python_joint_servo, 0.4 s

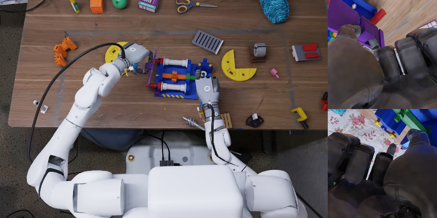R joints -73 -34 -39 -119 -91 -38 1, 478 -108 93, 65 -10 -76, -74 13 -66, 31, tips -58 -148 230, -56 -186 230, -25 -142 130, -7 -151 124, 12 -154 121. L joints 50 47 17 -122 40 0 -36, 512 103 158, 8 -18 -98, 97 -23 12, 19, tips -51 151 225, -52 179 226, -20 146 129, -1 148 123, 18 153 118. Camera -14 54 1279, 29 -1 -96, -2 -100 0
right.servo_j([-1.273, -0.587, -0.676, -2.083, -1.596, -0.664, 0.022])
right.gripper.move(0.031)
right.move_thumb(-0.058, -0.148, 0.230)
right.move_index(-0.056, -0.186, 0.230)
right.move_middle(-0.025, -0.142, 0.130)
right.move_ring(-0.007, -0.151, 0.124)
right.move_little(0.012, -0.154, 0.121)
left.servo_j([0.881, 0.827, 0.298, -2.136, 0.695, 0.001, -0.629])
left.gripper.move(0.019)
left.move_thumb(-0.051, 0.151, 0.225)
left.move_index(-0.052, 0.179, 0.226)
left.move_middle(-0.020, 0.146, 0.129)
left.move_ring(-0.001, 0.148, 0.123)
left.move_little(0.018, 0.153, 0.118)

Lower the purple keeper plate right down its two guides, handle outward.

right.gripper.move(0.034)
right.move_index(-0.055, -0.186, 0.229)
left.servo_j([0.839, 0.747, 0.346, -2.120, 0.694, 0.117, -0.693])
left.gripper.move(0.000)
